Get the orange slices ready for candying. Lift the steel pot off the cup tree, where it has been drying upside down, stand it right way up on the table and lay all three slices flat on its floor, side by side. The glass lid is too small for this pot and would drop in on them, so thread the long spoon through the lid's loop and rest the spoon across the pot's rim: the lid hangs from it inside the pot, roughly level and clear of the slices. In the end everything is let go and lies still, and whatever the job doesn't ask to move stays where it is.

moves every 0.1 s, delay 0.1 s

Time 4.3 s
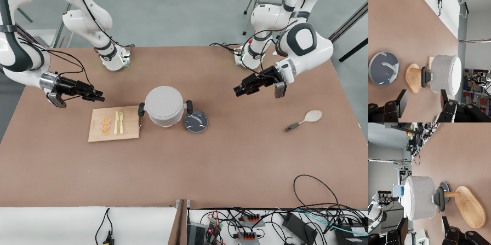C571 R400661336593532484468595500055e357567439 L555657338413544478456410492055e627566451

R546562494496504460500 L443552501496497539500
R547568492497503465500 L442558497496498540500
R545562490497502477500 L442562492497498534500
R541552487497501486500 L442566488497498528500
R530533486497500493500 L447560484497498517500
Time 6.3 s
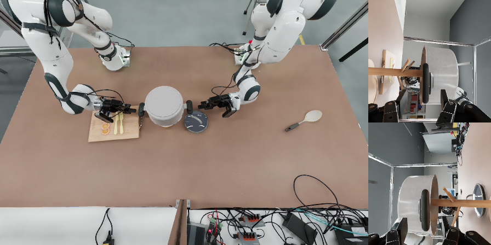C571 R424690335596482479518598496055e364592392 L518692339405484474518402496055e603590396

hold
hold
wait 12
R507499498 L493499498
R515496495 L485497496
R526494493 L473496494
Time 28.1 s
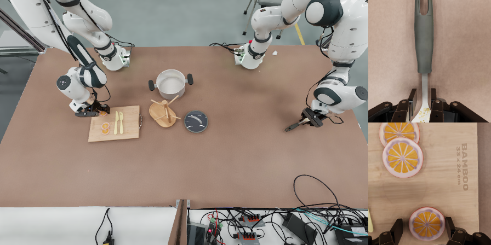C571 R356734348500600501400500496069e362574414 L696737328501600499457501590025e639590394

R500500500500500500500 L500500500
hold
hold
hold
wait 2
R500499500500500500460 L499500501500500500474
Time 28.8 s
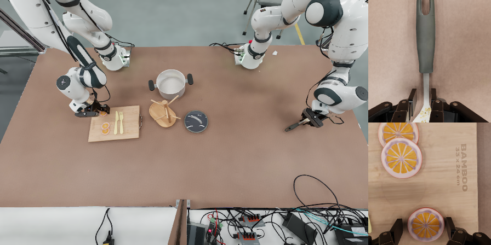C571 R356735348500600500400500496069e362575413 L696737328501600499457501591026e639590393

R500499500500500500460 L499500501500500500474
R500499500500500500460 L499500501500500500475
R500499504501500500460 L499500501500500500491
R500499504501500500460 L499500501500500500491
R500499504501500500460 L499500501500500500491
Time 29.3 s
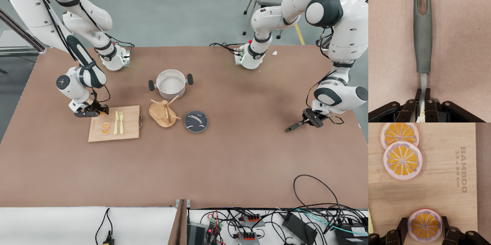C571 R356734347500600500400500496055e362574414 L696737328501600499457501590008e639590394

R500495504 L499494501
R500491504 L499488501
R500478504 L497470502
R500464504 L495451502
R504439506501498500490 L482434506500499500491
R508419507500495501490 L469423510
R522408514500489502490 L444432520500495499491
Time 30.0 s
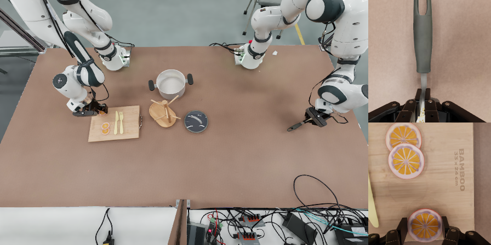C571 R356728347501600501400501494055e362572420 L695730327500600499458501591008e637587397

R534405522499485502490 L424447530501493499491
R552421533499479503490 L409466537501491499491
R563438542499474504490 L404478541501491499491
R571461548500470505490 L405483540500490499491
R572477549500468505490 L408485538499490498491
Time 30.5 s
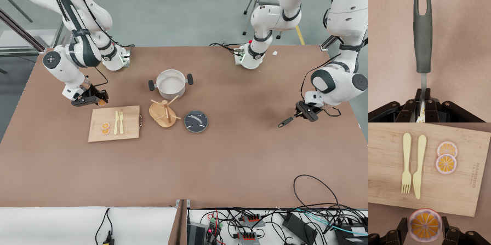C571 R374700352500600501404500472055e362565447 L668717333502600503450498587008e630574414

R571488548501467505490 L410484535498489499491
R570493545501467505490 L410483533498489499491
R570494543501468504490 L410483532497490499491
R571493542502468504490 L411483532497490498491
R571492541502468503490 L412483533498490498491
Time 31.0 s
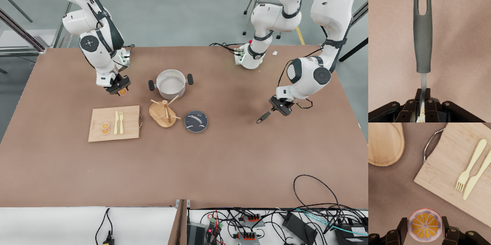C571 R404698368495600501424497435055e364565456 L634715344503600506439497579008e626569426

R573492539503468503490 L414484533498489498491
R576492537504468503490 L416484533499489498491
R578495536505469503490 L418484532499490497491
R581498535506470503490 L418484532499490497491
R582500534506470504490 L418484531499489497491
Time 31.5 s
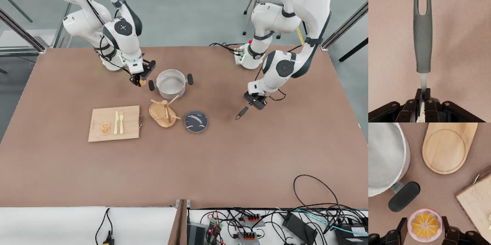C571 R433696384492600499457495410055e367565455 L600714354504600507429498571008e622567432

R581505533506475504490 L417484530499489498491
R579508531505479504490 L416483527499488498491
R565516522503485504490 L415486525499489498491
R552522515502491504490 L415491523499490498491
R531523505501497504490 L421507520500492499491
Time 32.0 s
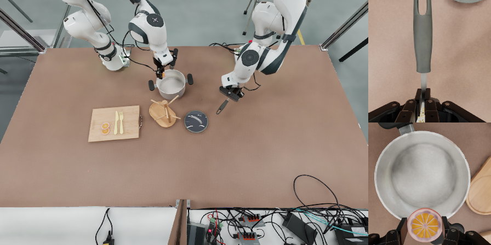C571 R462699398491600502485500401055e378567445 L568711366506600507422500562008e615567434

R517522498499500503490 L428522517500494499491
R508513493498501502490 L449537510501495499491
R504505492497501502490 L465545503500496499491
R502498492496501502490 L481540497499497500491
R502495491496501501490 L490530495499497500491
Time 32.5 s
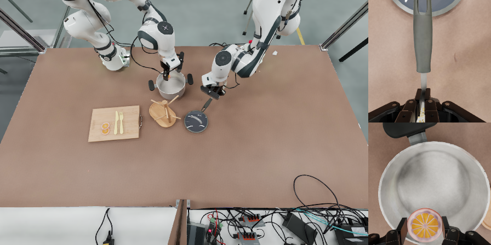C571 R468706401489599505488504401055e386570437 L547721373507599509419500559008e604572427

R501495492496501501490 L494514494498497500491
R500496492496501502490 L495500494497498500491
R500497494497501502490 L496493493497498500491
R499497496 L497490494497498500491
R499499499 L498491495497498500491
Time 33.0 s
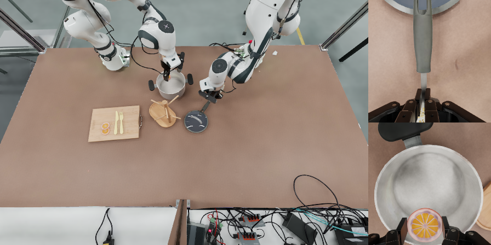C571 R468705399489599502487501401055e386570437 L545728373507599511419500559008e598576421

L499492496497498500491
L500492497497498500491
L501493498
L502493499
L502495500
